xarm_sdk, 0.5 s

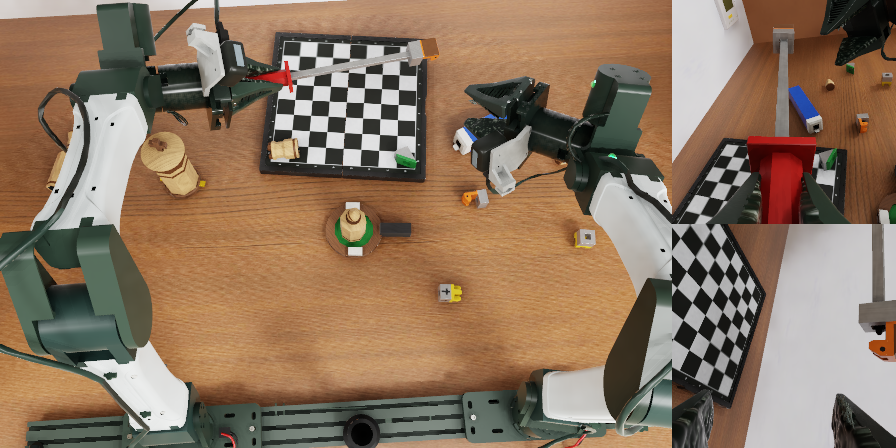R 404 -174 213, 58 75 -31, 34 13 93, 56. L 434 99 260, 19 -95 -23, -97 -15 -19, 20. Camera 8 26 895, 33 0 -94, -5 -100 -1
right.set_servo_cartesian([404.3, -174.5, 212.9, 108.5, -10.5, 139.0])
right.set_gripper_position(512)
left.set_servo_cartesian([434.2, 98.6, 260.2, -140.9, -72.7, -118.9])
left.set_gripper_position(180)

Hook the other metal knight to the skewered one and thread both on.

right.set_servo_cartesian([394.9, -201.1, 180.8, 128.8, -12.7, 126.0])
right.set_gripper_position(507)
left.set_servo_cartesian([434.2, 98.6, 260.2, -141.1, -72.8, -118.7])
left.set_gripper_position(0)
